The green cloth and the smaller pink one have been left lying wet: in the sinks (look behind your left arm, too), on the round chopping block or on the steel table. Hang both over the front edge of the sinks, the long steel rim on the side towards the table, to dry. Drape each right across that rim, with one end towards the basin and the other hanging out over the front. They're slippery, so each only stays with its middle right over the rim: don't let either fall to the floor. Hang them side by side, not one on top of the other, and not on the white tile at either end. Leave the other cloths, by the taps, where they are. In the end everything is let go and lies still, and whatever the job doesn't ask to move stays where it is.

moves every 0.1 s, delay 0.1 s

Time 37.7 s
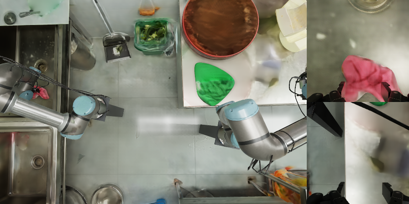C584 R691792297500600500499500600070 L253895309500600500600500501065

L500504500
L500504500
L500504500
L500505500
L500504500
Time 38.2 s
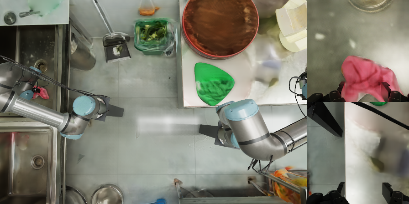C584 R691792297500600500499500600070 L253896309500600499600500500065

L500504500
L500504500
L500505500
L500504500
L500504500
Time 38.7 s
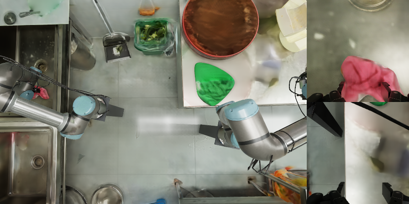C584 R691792297500600500499500600070 L253897309500600499600500500065

L500504500
L500504500
L500504500
L500504500
L500504500
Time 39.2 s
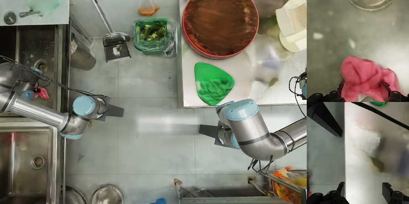C584 R691792297500600500499500600070 L253898309500600499600500500065

L500505500
L500504500
L500504499
L500504499
L500505499
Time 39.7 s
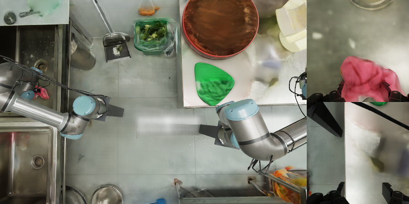C584 R691792297500600500499500600070 L253899309500600499600500500065

L500504499
L500500500
L500500500
L500499500
L500498500
